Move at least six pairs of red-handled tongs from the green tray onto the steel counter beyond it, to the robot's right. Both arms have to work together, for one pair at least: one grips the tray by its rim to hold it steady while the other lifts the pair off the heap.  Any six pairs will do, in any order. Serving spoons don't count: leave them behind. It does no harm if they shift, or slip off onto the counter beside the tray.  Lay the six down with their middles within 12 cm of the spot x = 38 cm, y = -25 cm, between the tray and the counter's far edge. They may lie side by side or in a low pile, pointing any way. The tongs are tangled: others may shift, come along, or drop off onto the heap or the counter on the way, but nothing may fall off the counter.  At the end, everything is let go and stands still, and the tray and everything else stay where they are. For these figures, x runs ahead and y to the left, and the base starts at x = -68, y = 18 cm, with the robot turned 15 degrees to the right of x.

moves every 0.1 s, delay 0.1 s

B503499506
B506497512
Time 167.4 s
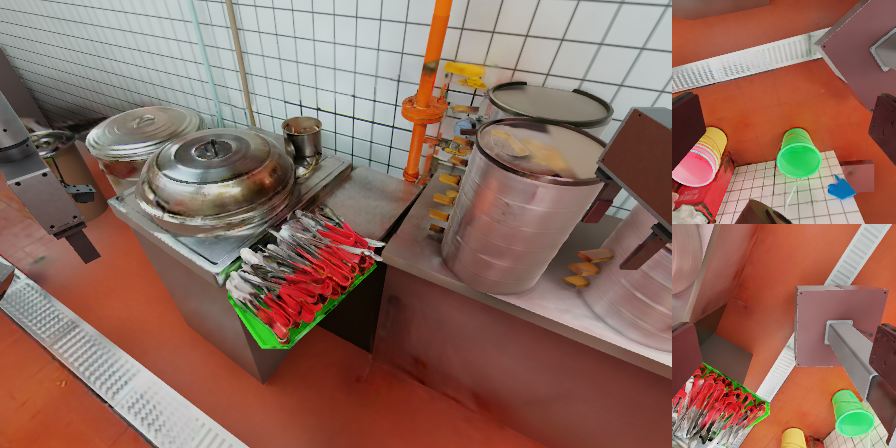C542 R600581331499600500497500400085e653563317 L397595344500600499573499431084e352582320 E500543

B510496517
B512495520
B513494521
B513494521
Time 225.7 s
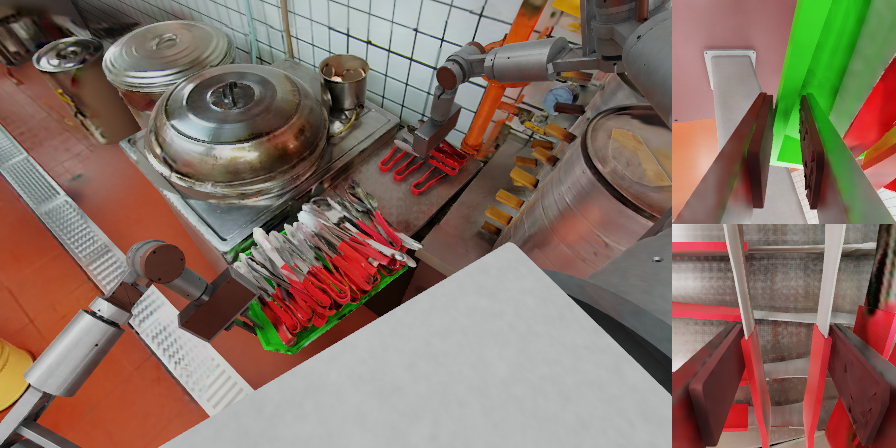C555 R574681441512598518570479568049e610563376 L452696308553583483572467561012e386635244 E470556

hold
hold
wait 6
R499488498
R498476497
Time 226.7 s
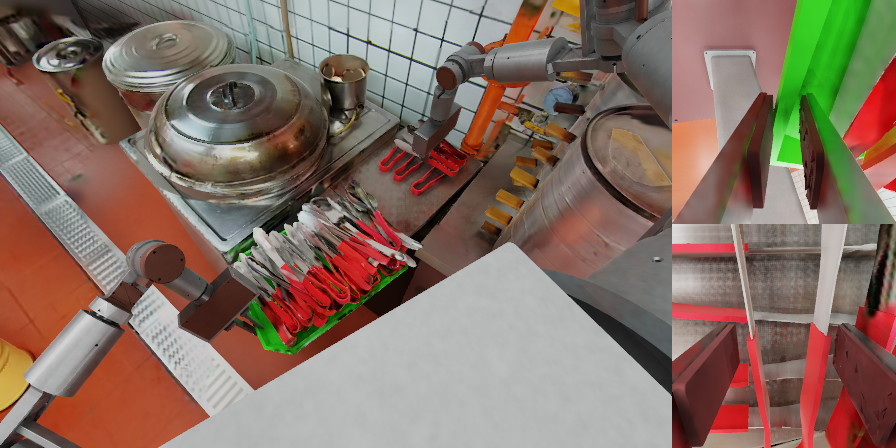C555 R573680440512598518570479568047e611561376 L452696308553583483572467561012e386635244 E470556

R491467492
R486461488
R471466478499500503500
R458474469498500505500
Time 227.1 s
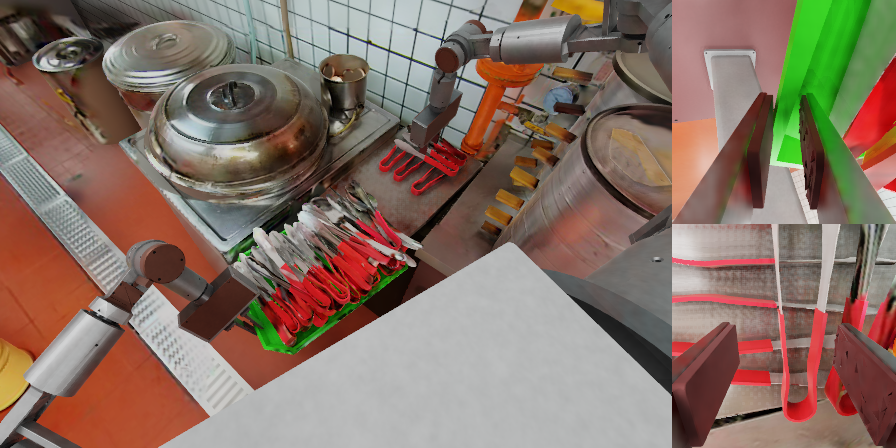C555 R566665435510598518571480568047e612553375 L452696308553583483572467561012e386635244 E470556

R453475465499500505500
R453476465499500505500
R453476464499500506500
R453477463499500506500
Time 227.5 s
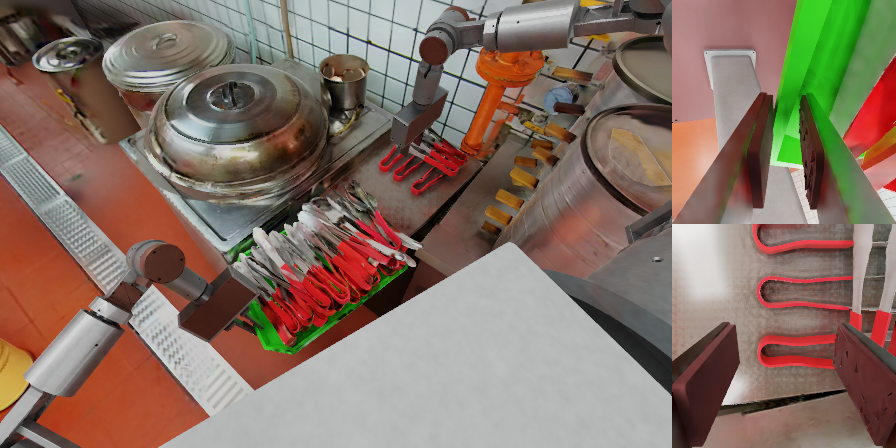C555 R547656419502599515573488567047e611546375 L452696308553583483572467561012e386635244 E470556

R457479458498500506500
R462480452498500506500
R476485445499501507508
R486490441499501508508
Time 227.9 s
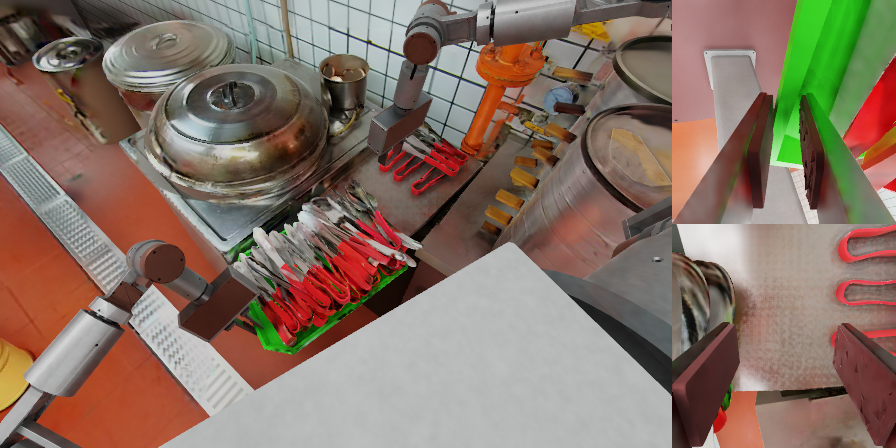C555 R530648398492599513575497566051e611542374 L453696308553583483572467561012e386635244 E470556

R501496440498500507512
R511500439498500507509
R504507447499500506508
R492512454499500504505
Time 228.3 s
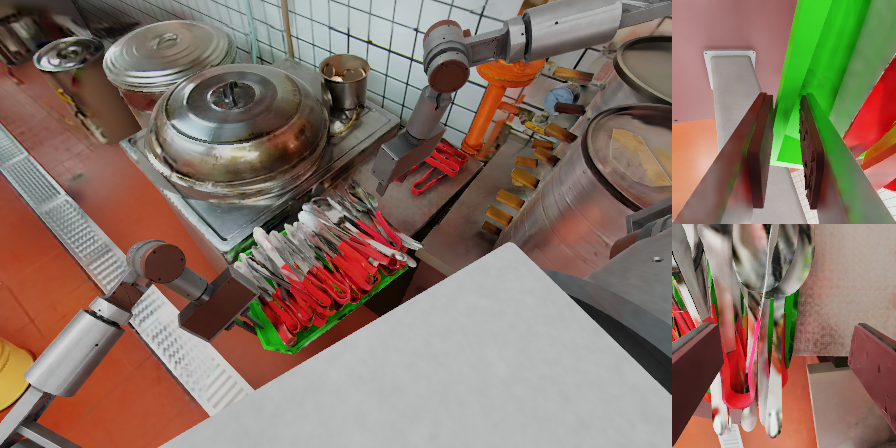C555 R531648376484598511576506565064e617540372 L453696308553583483572467561012e386635244 E470556

R485513469e478499507
R484512483e474499508
R490507493
R497503498
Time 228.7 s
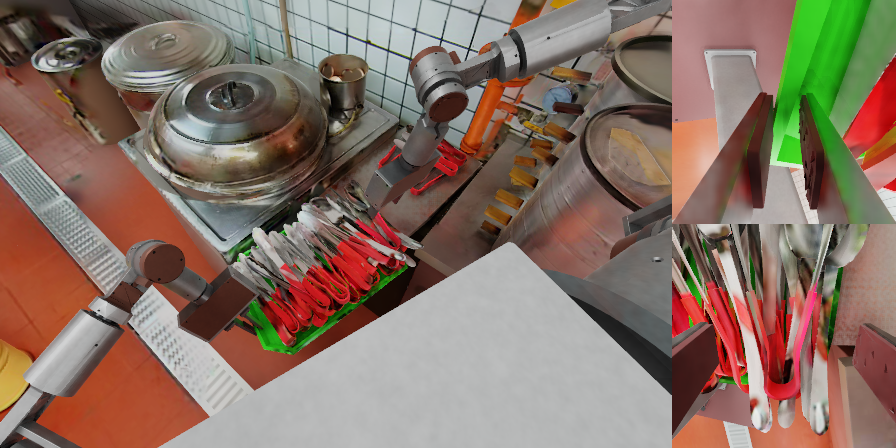C555 R525652365481598510575508565067e611540374 L452696308553583483572467561012e386635244 E470556

hold
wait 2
R499510501
R497520503
R496524503500501499500
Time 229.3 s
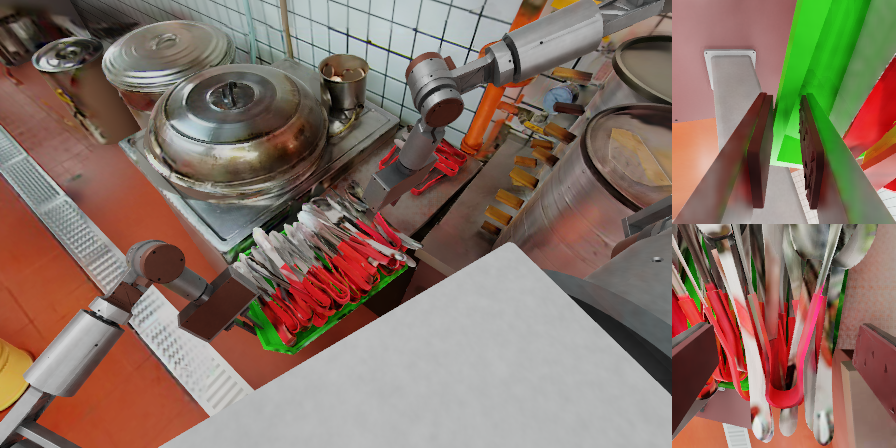C555 R525656366481598510576508565067e608542375 L452696308553583483572467561012e386635244 E470556

R496525502
R497520501
R498514501
R497512501
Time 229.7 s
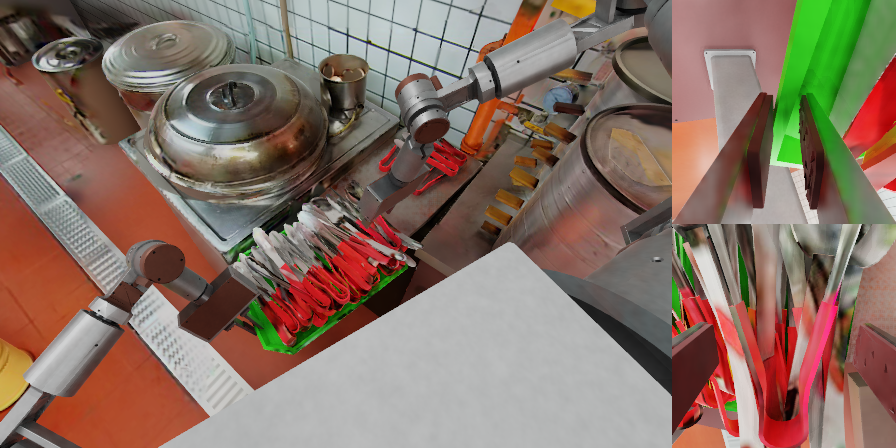C555 R523665367482598511576507564067e604547377 L452696308553583483572467561012e386635244 E470556

R498512501e491503502
R498511500e491503502
R498510501
R499506500500500500460
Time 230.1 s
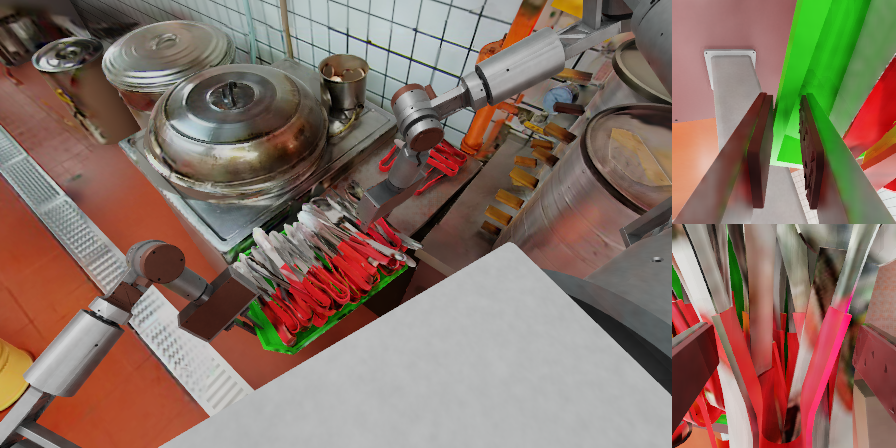C555 R523669367482598511576507564067e602549377 L452696308553583483572467561012e386635244 E470556

R499502500500500500460
R500500500501500500460
R500500500500500500460
R500500500500500500460
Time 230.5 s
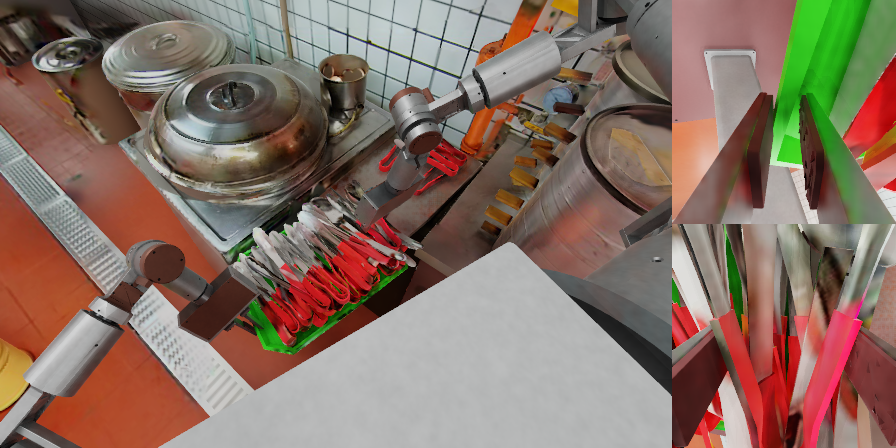C555 R522670367482598511576507564055e601549378 L452696308553583483572467561012e386635244 E470556

R501490499
R501481499
R502476500
R503474501
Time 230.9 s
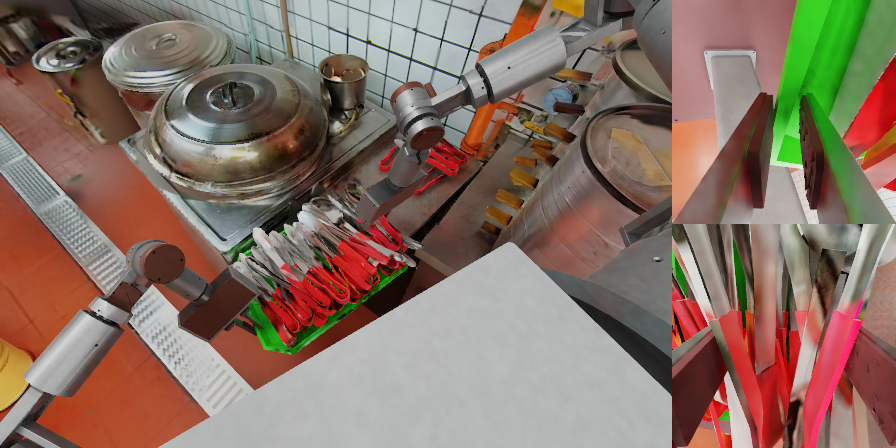C555 R523664366482598511576507564055e603546377 L452696308553583483572467561012e386635244 E470556

R505472506
R507471510
R511470515
R514468520
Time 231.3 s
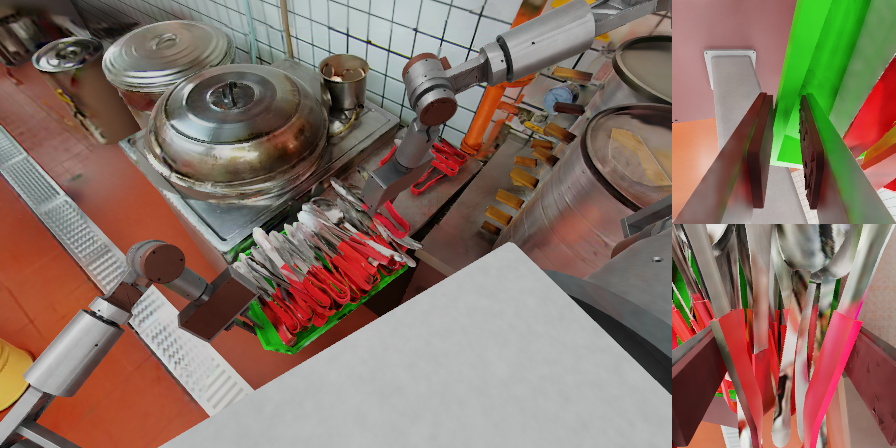C555 R526652370482598511576507565055e610539374 L452696308553583483572467561012e386635244 E470556

R511474517
R507482512
R504491506
R501498502e499495499
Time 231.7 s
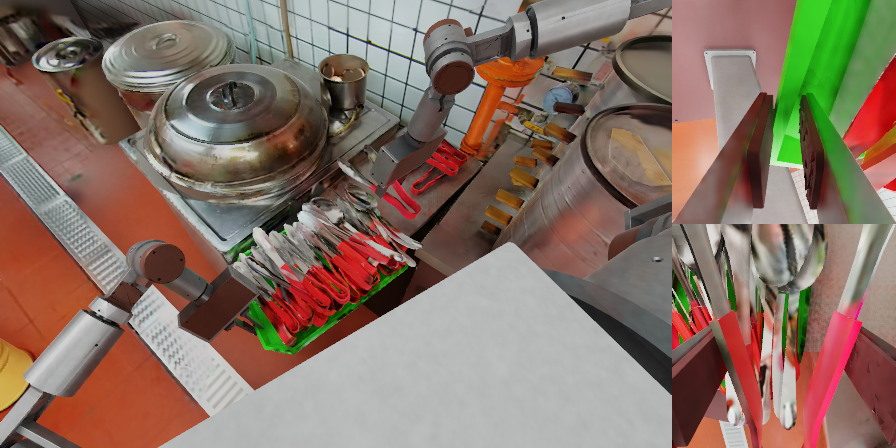C555 R530645375482598511576507564055e617535371 L452696308553583483572467561012e386635244 E470556

Re497495500
hold
hold
hold
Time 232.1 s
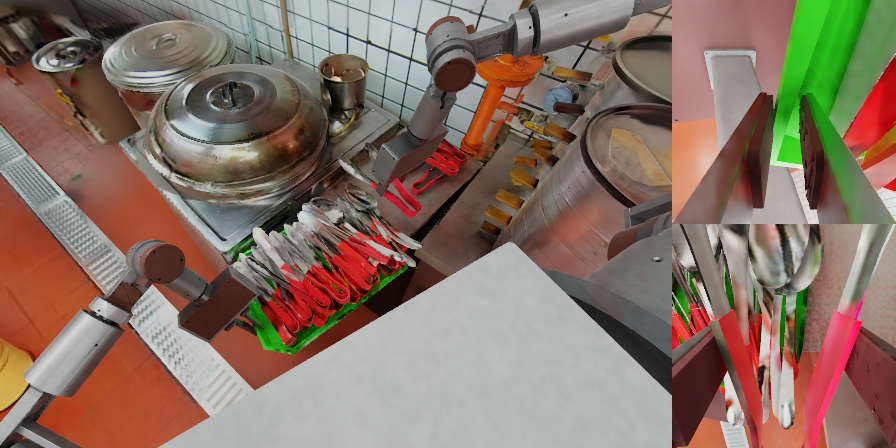C555 R530644375482598511577507564055e617534371 L452696308553583483572467561012e386635244 E470556

hold
R504503508500499498490 L500500500500500500522
R509506516501498497490 L500500500500500500522
R516511527502497495490 L499500500500500500512
R521515537502497492490
R525519545502497491490
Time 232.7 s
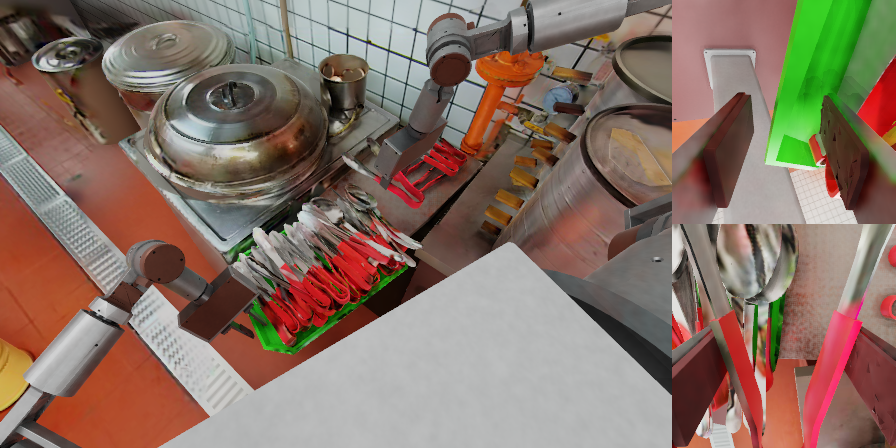C555 R536648387489598513574499567055e616536371 L452696308553583483571467562033e386635244 E470556

R526521549502496491490
R527521550503495490490 L494491502
R527521549503495490490 L489482503
R526522545502496490490 L486477505
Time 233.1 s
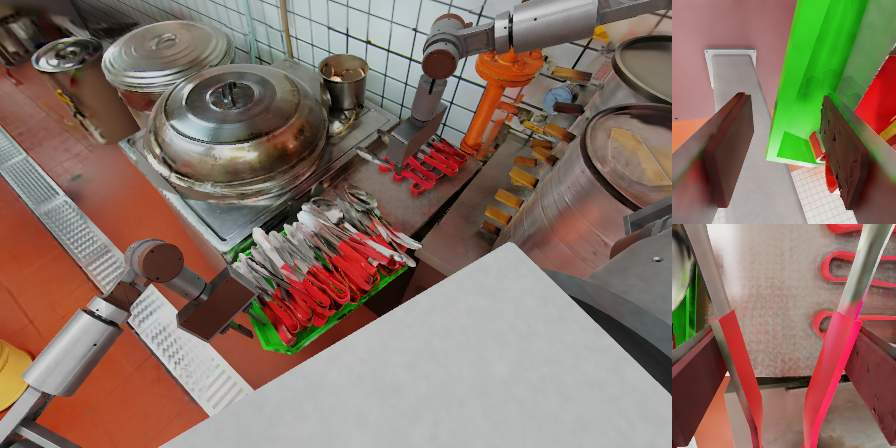C555 R547656408502599517567486573055e613541373 L451693308553583483571467562033e385634244 E470556

R527525544503496490490 L483475506
R524528536502497495490 L479468507
R523531529 L475462508
R519530521 L479468507
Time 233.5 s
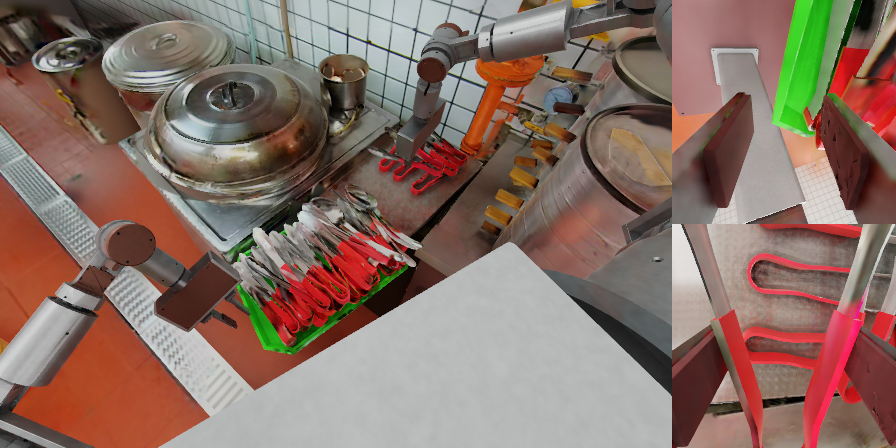C555 R558668425510598520562479576055e609547376 L442680311553583483571467562033e380630247 E470556

R515526514 L486477505
R509520508 L493488503
R504516503 L498497501
R501514501
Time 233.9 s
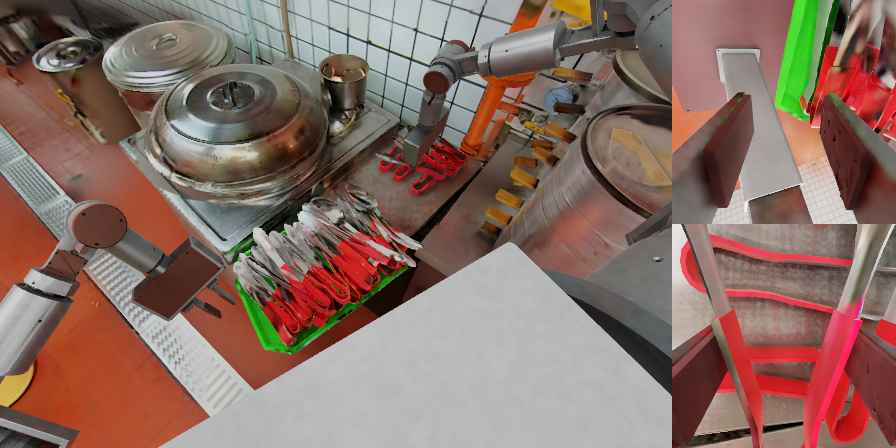C555 R563677429510598519563479575055e609554376 L439674313553583483571467562033e377627249 E470556

R501514501
R500508500500500500514
R500502500500500500510
R499499500500500500506
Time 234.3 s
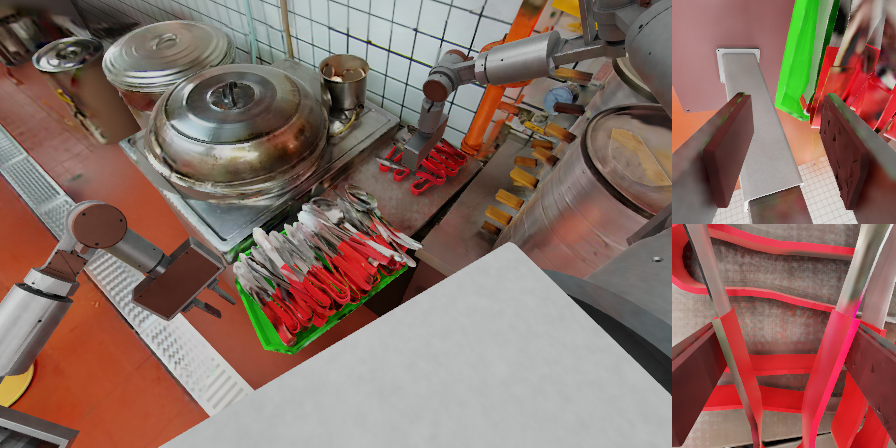C555 R563681429510598519563479575067e608557377 L438674313553583483571467562033e377627249 E470556

hold
hold
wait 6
R500490499
R499479497
